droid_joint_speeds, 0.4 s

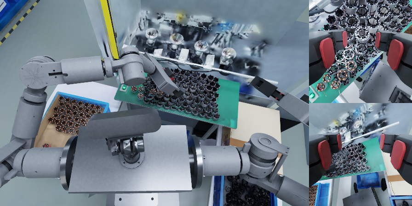R joints 149 41 -50 -112 -31 -107 -104, 339 -513 604, 79 -2 -61, -33 -86 -40, 106. L joints -43 113 16 -62 -129 53 -21, 497 -189 379, 26 -46 -85, -89 -46 -3, 84. Torso joints 553. Base. Head 7 48. Camera -23 -49 1216, 45 -3 -89, -1 -100 2

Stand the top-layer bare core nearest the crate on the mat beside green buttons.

[0.00, 0.00, 0.00, 0.00, 0.00, 0.00, 0.00, 0.00, 0.00, 0.00, 0.00, 0.00, 0.00, 0.01, 0.00, 0.56, 0.000, 0.000, 0.000, 0.000, 0.00, 0.00]
